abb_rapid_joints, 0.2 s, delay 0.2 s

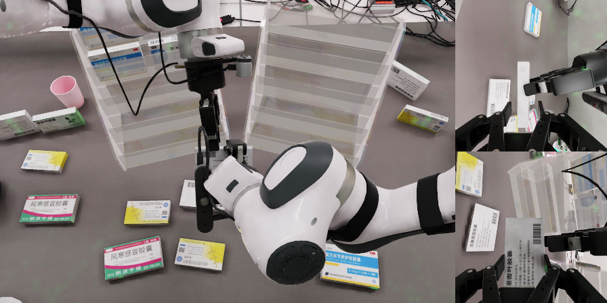R joints 43 14 27 -129 -92 137 47, 314 20 190, 74 24 -63, 65 0 76, 67. L joints -20 35 -26 -87 -16 94 47, 348 51 221, -64 -8 -76, -77 1 64, 50. Camera -23 2 799, 52 3 -86, 0 -100 -4
T_ROB_R: MoveAbsJ [42.9,14.0,26.7,-128.6,-91.7,137.4,47.4], vmax, fine, tool0;
T_ROB_R: g_MoveTo 67.2;
T_ROB_L: MoveAbsJ [-19.8,34.6,-26.5,-87.3,-16.3,93.6,47.4], vmax, fine, tool0;
T_ROB_L: g_MoveTo 50.5;

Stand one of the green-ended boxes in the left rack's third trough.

T_ROB_R: MoveAbsJ [42.0,13.3,26.7,-127.6,-91.3,138.4,45.7], vmax, fine, tool0;
T_ROB_R: g_MoveTo 67.5;
T_ROB_L: g_MoveTo 50.1;
